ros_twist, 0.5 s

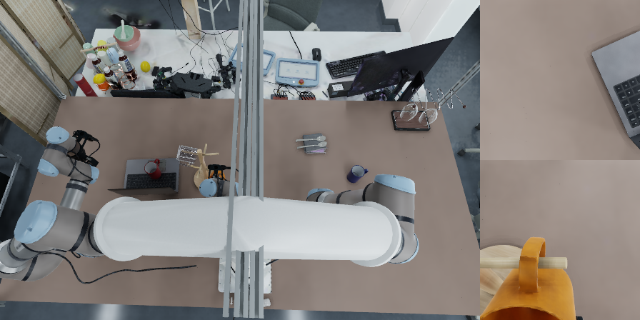R 393 120 113, 42 -13 -90, -7 -99 11, 7. L 437 788 237, 4 6 -100, -33 -94 -7, 88. Camera -171 -4 1634, 41 2 -91, 2 -100 -1

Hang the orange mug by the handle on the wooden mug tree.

right_twist: {linear: {x: -0.001, y: 0.000, z: -0.001}, angular: {x: 0.00, y: 0.00, z: 0.00}}
right_gripper: {position: 0.000}
left_twist: {linear: {x: 0.000, y: 0.000, z: 0.000}, angular: {x: 0.00, y: 0.00, z: 0.00}}
left_gripper: {position: 0.088}
